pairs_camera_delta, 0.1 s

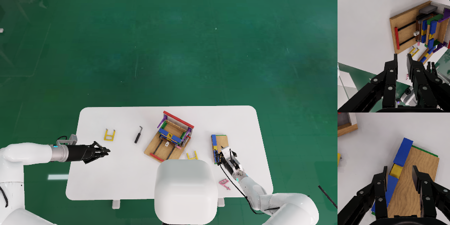R 296 218 1369, -23 -37 90, 90 -43 5, 38. L -304 194 1140, 53 12 84, 52 -83 -21, 15. Camera 1393, 1 -47 -88

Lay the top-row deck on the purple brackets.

R: position x=-7 y=+1 z=+8 rotation rx=-2.4 ry=-2.4 rz=+8.1 grip=-1 | L: position x=+0 y=+0 z=+0 grip=+1
